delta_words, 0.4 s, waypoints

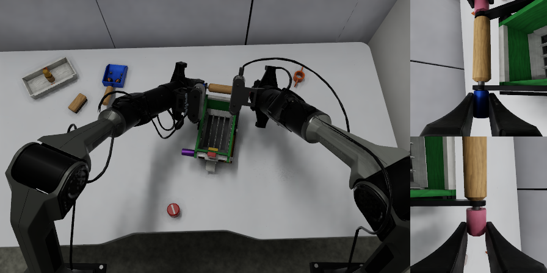R 123 734 439, -17 78 60, 14 -58 80, 20. L -23 735 462, 62 54 57, -10 78 -62, 17. Camera 853, -1 92 40, 100 1 0

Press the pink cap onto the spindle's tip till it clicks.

R left 13 down 1 away 2 tipaway 0 close 20 L right 0 tipaway 0 close 17
